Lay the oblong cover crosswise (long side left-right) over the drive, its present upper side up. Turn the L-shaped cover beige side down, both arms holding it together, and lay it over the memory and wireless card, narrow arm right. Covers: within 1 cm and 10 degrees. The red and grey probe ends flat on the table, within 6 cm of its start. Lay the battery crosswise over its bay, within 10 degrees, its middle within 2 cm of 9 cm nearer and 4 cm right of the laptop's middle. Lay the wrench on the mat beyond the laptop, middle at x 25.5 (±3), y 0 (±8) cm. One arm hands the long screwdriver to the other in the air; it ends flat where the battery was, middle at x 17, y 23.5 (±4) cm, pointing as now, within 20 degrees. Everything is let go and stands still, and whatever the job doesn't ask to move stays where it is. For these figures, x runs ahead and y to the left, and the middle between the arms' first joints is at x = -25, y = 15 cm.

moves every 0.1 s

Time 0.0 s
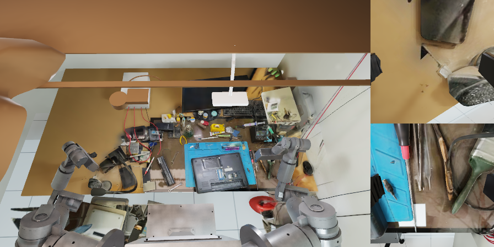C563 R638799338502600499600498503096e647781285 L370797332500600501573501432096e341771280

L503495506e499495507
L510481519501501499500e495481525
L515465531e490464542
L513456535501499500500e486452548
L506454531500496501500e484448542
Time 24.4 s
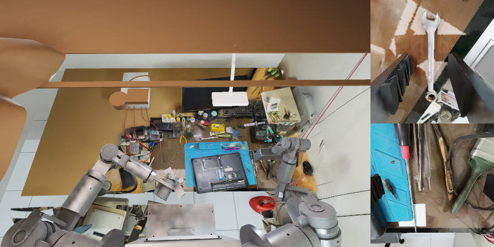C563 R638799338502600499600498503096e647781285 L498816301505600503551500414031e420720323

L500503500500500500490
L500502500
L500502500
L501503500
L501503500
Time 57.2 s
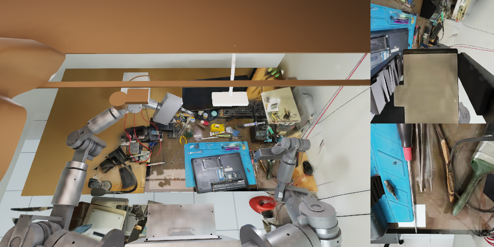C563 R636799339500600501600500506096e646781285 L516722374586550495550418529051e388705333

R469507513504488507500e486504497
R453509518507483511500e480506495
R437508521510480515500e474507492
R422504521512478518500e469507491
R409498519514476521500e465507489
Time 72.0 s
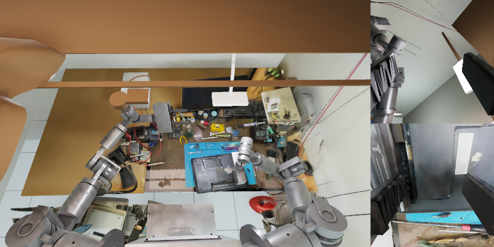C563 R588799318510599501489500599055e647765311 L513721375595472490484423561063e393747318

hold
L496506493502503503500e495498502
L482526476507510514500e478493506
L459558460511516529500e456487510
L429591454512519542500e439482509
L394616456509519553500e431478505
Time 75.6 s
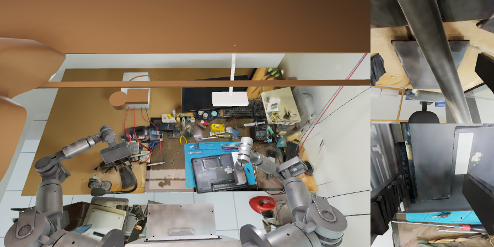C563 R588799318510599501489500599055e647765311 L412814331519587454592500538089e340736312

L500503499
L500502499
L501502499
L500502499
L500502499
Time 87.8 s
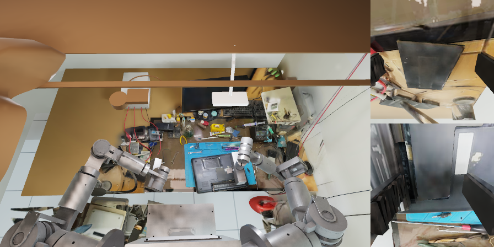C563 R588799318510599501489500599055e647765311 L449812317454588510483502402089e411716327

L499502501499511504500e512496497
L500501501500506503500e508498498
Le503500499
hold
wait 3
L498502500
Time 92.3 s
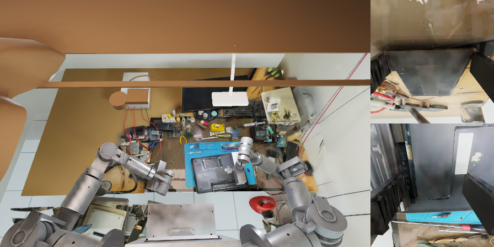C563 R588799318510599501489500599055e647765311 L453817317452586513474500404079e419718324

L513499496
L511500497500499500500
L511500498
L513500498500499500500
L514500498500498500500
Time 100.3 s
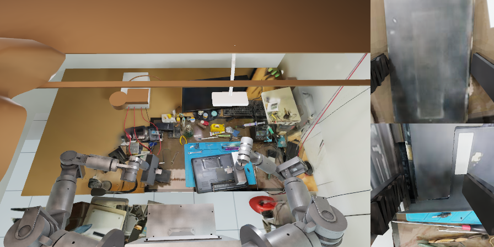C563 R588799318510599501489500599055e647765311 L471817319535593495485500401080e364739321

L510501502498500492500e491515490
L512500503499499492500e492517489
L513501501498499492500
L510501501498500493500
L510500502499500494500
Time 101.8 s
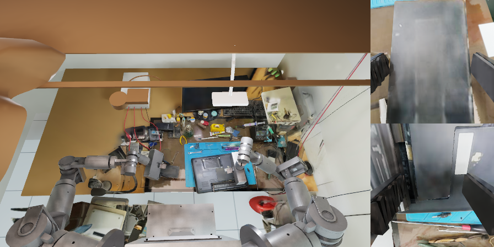C563 R588799318510599501489500599055e647765311 L485809324558581491485500401080e361744316

L503488505
L503487505
L504487505
L504488505e504499501
L503489505e503501500
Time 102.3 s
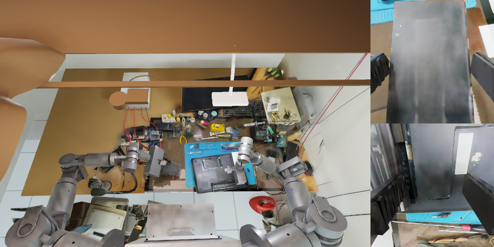C563 R588799318510599501489500599055e647765311 L486802327558581491485500401080e363742318

L502494502
hold
hold
hold
L506501501
L512502502500499500500
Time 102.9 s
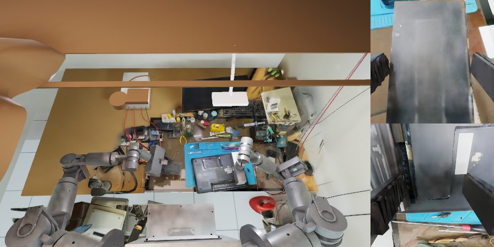C563 R588799318510599501489500599055e647765311 L488802328558581492486500401080e365742319

L513502501500498500500
L513502501
L513502501499499501500
L513502501500498501500
L514502501
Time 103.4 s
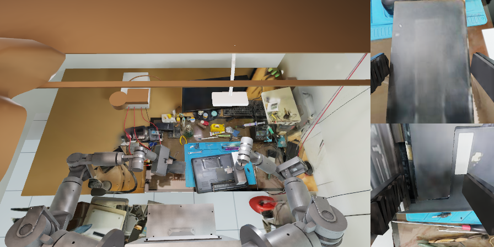C563 R588799318510599501489500599055e647765311 L496803329558582494489500401079e372742320

L512502501499499500500
L512501501499498500500
L513501501
L513502501500499501500
L513502501500498501500
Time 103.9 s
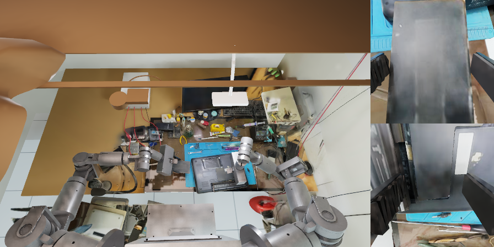C563 R588799318510599501489500599055e647765311 L502804330557582494491499400079e379743320

L514501501
L514501502500499500500
L513502502500498500500
L512502501
L512501500500499501500
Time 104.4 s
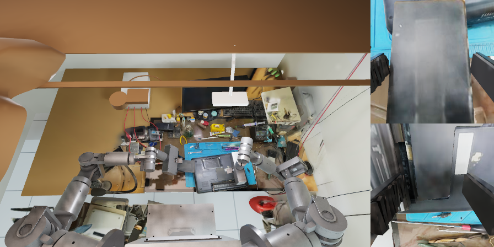C563 R588799318510599501489500599055e647765311 L510804331557582496494499400079e387742321

L513500501
L514500502500498500500
L514500502
L513501501500499500500
L513501501500498501500
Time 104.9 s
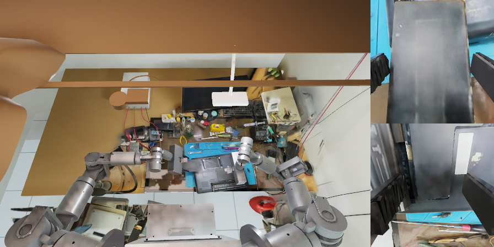C563 R588799318510599501489500599055e647765311 L517805333556583498497499400079e394742320

L514500501
L513500501
L512500501500499500500
L513500501
L513500501500498500500
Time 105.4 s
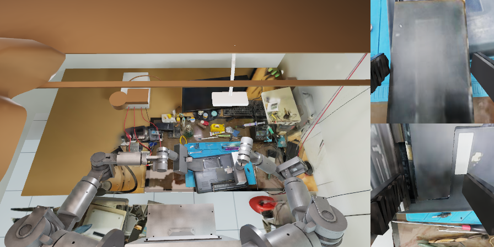C563 R588799318510599501489500599055e647765311 L523805334556583499499499400080e401741320

L513500501
L514501501500499501500
L514500502500498501500
L513500501
L512500501
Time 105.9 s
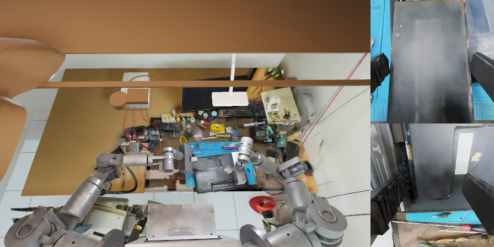C563 R588799318510599501489500599055e647765311 L531805335555583501503499400080e409739319

L512500501500499500500
L513500501500498500500
L514500501
L514500501500498501500
L513501502
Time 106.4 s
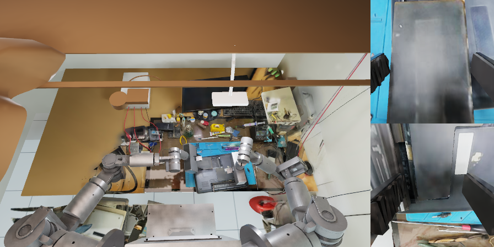C563 R588799318510599501489500599055e647765311 L539805336555584502506499400080e418737316

L514500502500499500500
L513500501500498500500
L512500501
L511500501
L510500501500499501500
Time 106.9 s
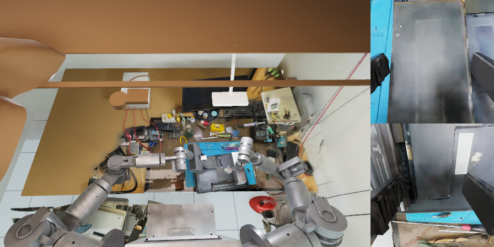C563 R588799318510599501489500599055e647765311 L545805337554584504508499400080e425736314

L509500501
L509500500
L508500500500499500500
L507500501
L506500501
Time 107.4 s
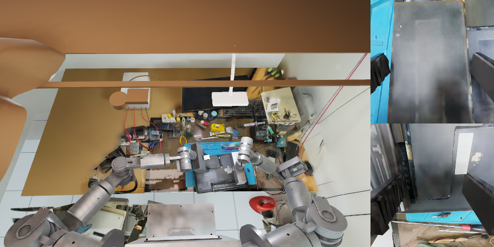C563 R588799318510599501489500599055e647765311 L549805338554584504510499400080e431734311

L505500500500499500500
L505500500
L504500500
L504500500
L504501501
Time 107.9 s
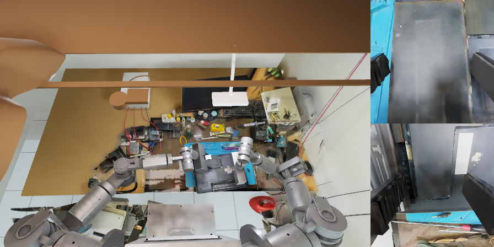C563 R588799318510599501489500599055e647765311 L552805338554584505511499401080e434733310

L503500501e504493501
L503500500500499500500e503493502
L502500501
L502500500
L502500500
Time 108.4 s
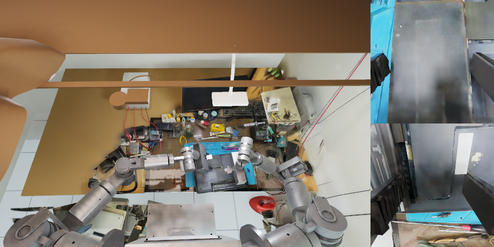C563 R588799318510599501489500599055e647765311 L553805338554584505512499401080e436731310

L502500500
L502500500
L503500500
L503500500
L502500500500499501500
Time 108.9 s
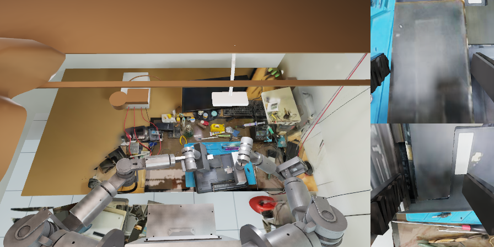C563 R588799318510599501489500599055e647765311 L554805338553584505512499401080e438731309

L502501500
L503500500
Le501495502
Le499496503
hold
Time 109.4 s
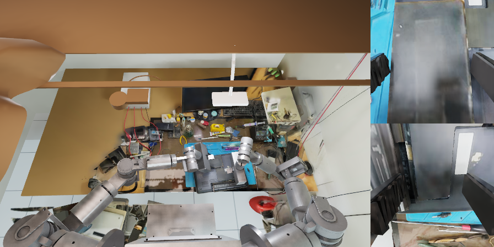C563 R588799318510599501489500599055e647765311 L555805338553585506512499401080e440729308

hold
hold
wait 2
L500505501
L500510500
L500508499
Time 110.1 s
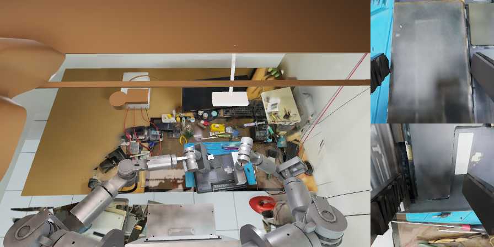C563 R588799318510599501489500599055e647765311 L555808339553585506513499401080e440730307

L500504500
hold
hold
L500500499501500500514
L500500499501500500509
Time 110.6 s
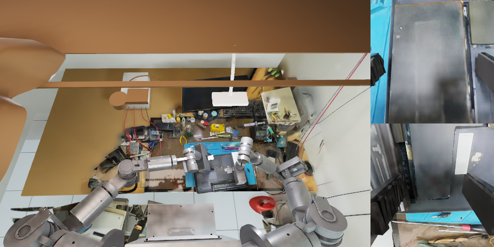C563 R588799318510599501489500599055e647765311 L555808338553585506513500401089e440731307

hold
hold
hold
L499494500
L498488500
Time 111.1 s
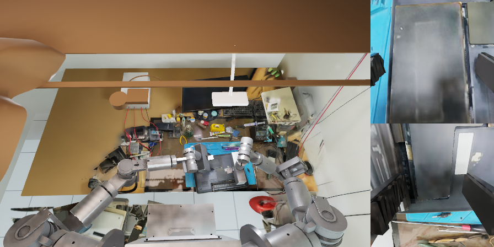C563 R588799318510599501489500599055e647765311 L555807338553585506513500401089e439730308

L497487501
L497487501
L497486501
L497486501
L497487501e494488510
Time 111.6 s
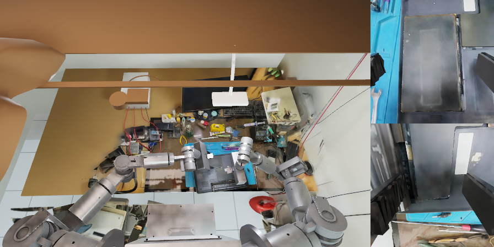C563 R588799318510599501489500599055e647765311 L553799338553585506513499401089e436727312

L498488500e495489509
L498494501
hold
hold
hold
R500500503500504501500e500501499
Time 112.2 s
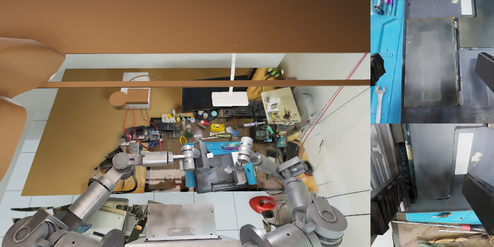C563 R588799318510600501490500599055e648765310 L553797338553585506513500401089e435724314

R502501513502514502500e503503496
R506502526504526503500e505505492
R513503536504537504500e508507488
R522505543505545505500e511508486
R533508545505549504500e513509484
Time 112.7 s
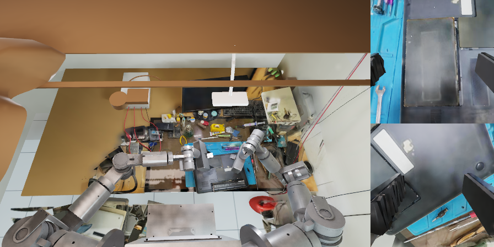C563 R593800334505600505545494589054e651768306 L553797338553585506513500401089e435724314

R545510544504550502500e513508483
R552512539503549501500e513507484
R554513531503545500500e513506485
R551512522502538499500e512504487
R542509514501528499500e509503490
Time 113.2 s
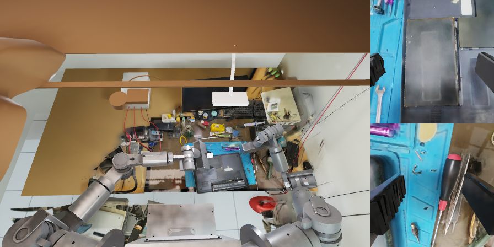C563 R622807355509599506598490515054e658772298 L553797338553585507513500401089e435724314

R525505507501516499500e505502494
R508502501501506500500e502501497
hold
hold
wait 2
R501506500500500500493
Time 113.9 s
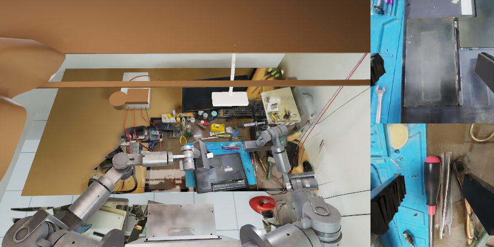C563 R626808357510599506599490505052e660772296 L553797338553585507513500401089e435724314

R501512500500501500493
R501514499499501500486
R501514499499501500486
R501514499500501500494
R500509499
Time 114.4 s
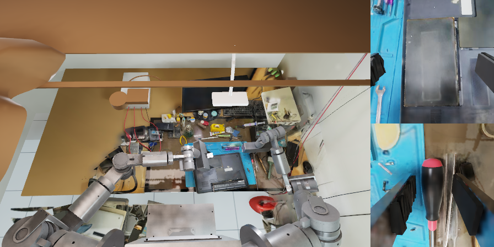C563 R627815357510599506599490503034e660774293 L553797338553585507513500401089e435724314

R500504499
R500504500
R500502500500500500493
R500500500500500500493
R500500500500500500486
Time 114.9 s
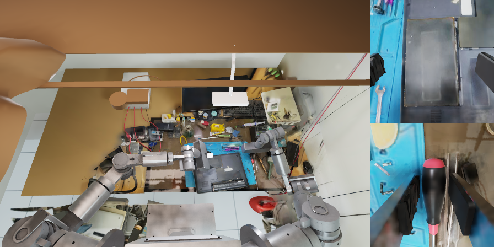C563 R627816357510599506599490503027e660774293 L553797338553585507513500401089e435724314

R500500500500500500486
R500500500500500500486
R500500500500500500493
R500500500500500500493
R499494500500500500493
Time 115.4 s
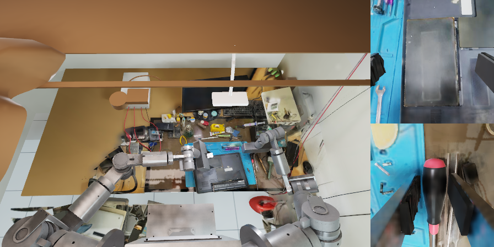C563 R627816356510599505599490503026e660774293 L553797338553585507513500401089e435724314

R499488500
R499487500
R499487500
R498486501
R499491501
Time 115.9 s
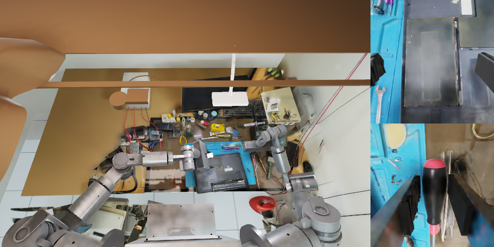C563 R626809356510599505599490503026e659772296 L553797338553585507513500401089e435724314

R499491501
R498488500
R497487501
R497486501
R498486500
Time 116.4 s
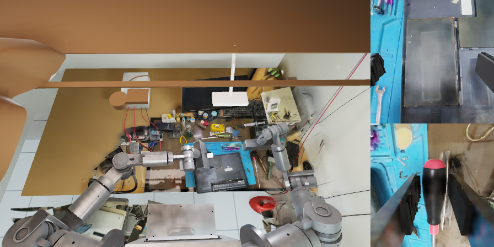C563 R625803356510599505599490503026e658771299 L553797338553585507513500401089e435724314

R499491500
R499497501
hold
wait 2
Le500501500
L498500498499498501500e500501499
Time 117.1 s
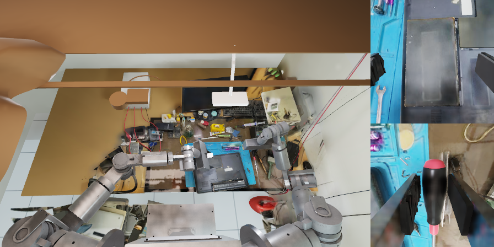C563 R625801356510599506599490503026e657770300 L553797338552585507513500401089e435724313

L495501496498495503500e501501499
L492501496497493504500e501502498
L490501495497492505500e501503498
L489500495498490506500e502503497
L488498496498487506500e502503497
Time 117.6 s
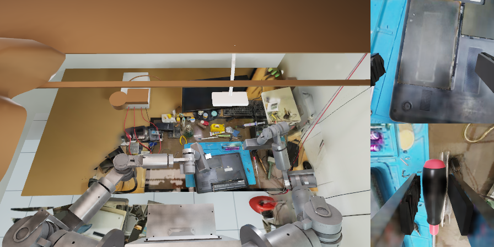C563 R625801356510599506599490503026e657770300 L548798336544589510528497404089e435725313

L486496497499485506500e502504497
L485494499500484505500e502504497
L484492501500482504500e502504497
L484490504501481504500e503504496
L485488505502480503500e504504495
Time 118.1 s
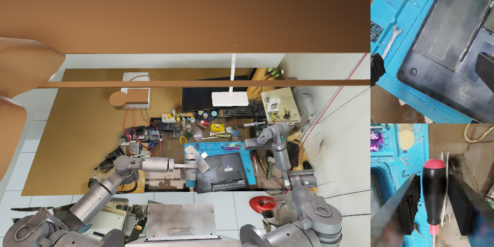C563 R625801356510599506599490503026e657770300 L538793337527593524562502422089e437728311

L485485505503480501500e503505496
L484484507504480500500e502505497
L485483507504480500500e503504496
L486483507504481499500e503503496
L488484506504483497500e501503498
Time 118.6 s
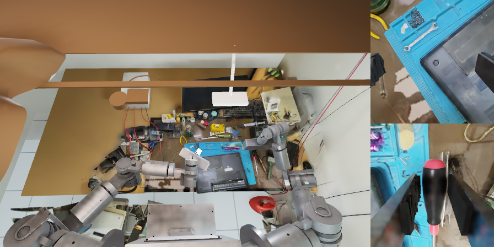C563 R625801356510599506599490503026e657770300 L529785341516591538586506449089e438730309

L489486505504486497500e501503498
L491488504503488498500e501502498
L494491503502491498500e502501498
L497495501501496499500e500502499
Le500501499
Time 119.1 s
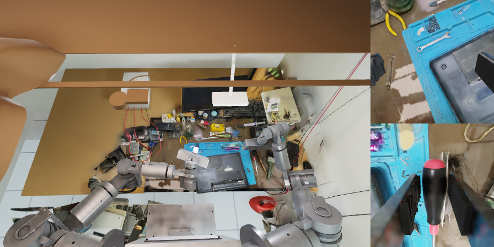C563 R625801356510599506599490503026e656770300 L525779343511588546594505467089e438731308

hold
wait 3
R493501502500501501490e494500503
R472502507499504504490e478500510
R445501513497508507490e458499518
R421498516496510509490e441495524
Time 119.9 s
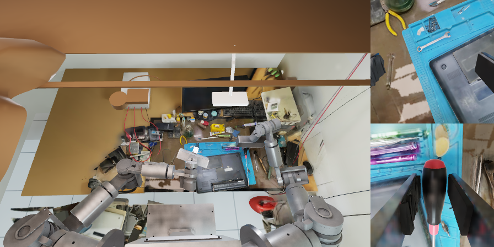C563 R612802359505600503600496496026e648770304 L525779343511588545594505467089e439731308

R402493514495511510490e429489525
R390486508494511509490e421482523
R388480501494510506490e418475519
R390476492494508504490e420470513
R402474485495507502490e429468506
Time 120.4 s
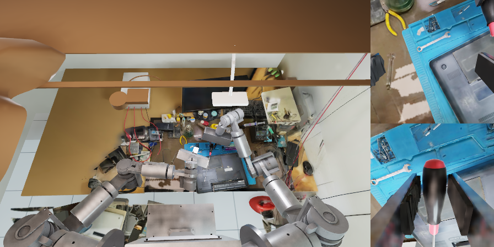C563 R555794360491599491596507474026e606759314 L525779343511588545594505467089e439731308

R418475482496505500490e440470501
R440481483498503500490e456476498
R466488489499502500490e475487497
R488495495e491494499
R498499499
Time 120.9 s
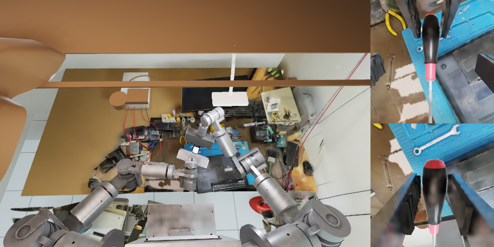C563 R528786353490599488594505468026e586749313 L525779343511588545594505467089e439731308

hold
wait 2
L500502502500500500493
L501505503500500500493
L501505502501500500486
L500504501501500500486
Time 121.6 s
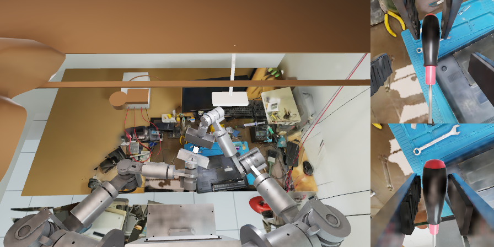C563 R528786353490599488594505468026e586749313 L525781343511588546594506467074e439731308

L500504501500500500486e498495504
L501504502500500500486e498493505
L500503503500499500486
L500503502500499500486
L500502501500500500486
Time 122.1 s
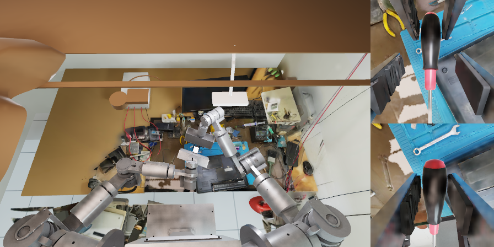C563 R528786353490599488594505468026e586749313 L525783344511588546594505467047e438730309

L500502501500500500486
L500502501500500500490
L500503501e498494504
L501503501e498493505
L500501502
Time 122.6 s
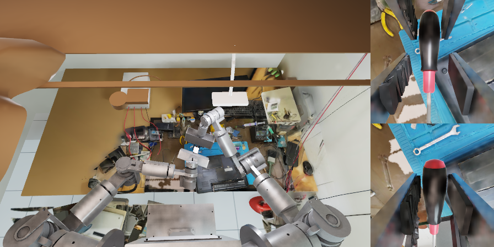C563 R528786353490599488594505468026e586749313 L526784345511588546594505467036e438728310

L500501501
L500502501
L500502501
L500502501
L500502501
